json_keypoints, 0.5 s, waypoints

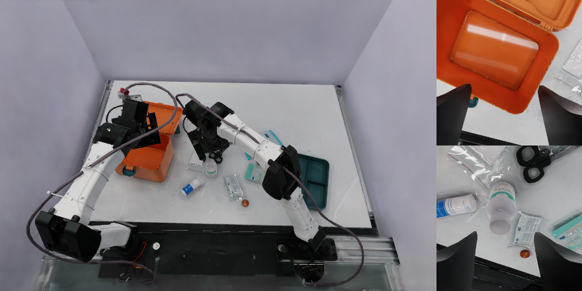R 303 31 133, 21 11 -97, 49 -87 0, 61. L 304 263 223, 63 17 -76, 25 -97 -1, 75. Camera -165 0 978, 51 1 -86, 2 -100 0
{"right": {"points": [277.7, 17.1, 249.2, 283.0, 65.9, 132.5, 322.4, -4.8, 132.8]}, "left": {"points": [227.9, 242.6, 313.2, 315.9, 217.1, 222.1, 291.8, 309.5, 223.0]}}

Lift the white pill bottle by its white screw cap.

{"right": {"points": [266.6, 19.4, 211.8, 272.0, 68.0, 95.1, 311.3, -1.9, 95.4]}, "left": {"points": [227.9, 242.3, 313.1, 315.8, 216.8, 222.1, 291.8, 309.1, 223.0]}}
